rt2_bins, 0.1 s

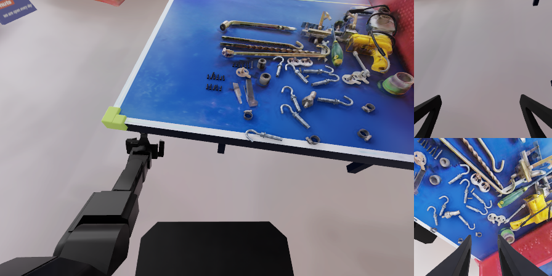R 717 -301 254, 3 -2 -100, 63 -78 4, 33. L 606 282 -290, 83 11 -55, 1 -98 -18, 99. Base. Camera 219 25 407, 50 0 -87, 0 -100 0

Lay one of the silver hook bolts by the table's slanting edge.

0 127 132 115 130 127 124 213 128 128 128 128 128 128 3 128 128 128
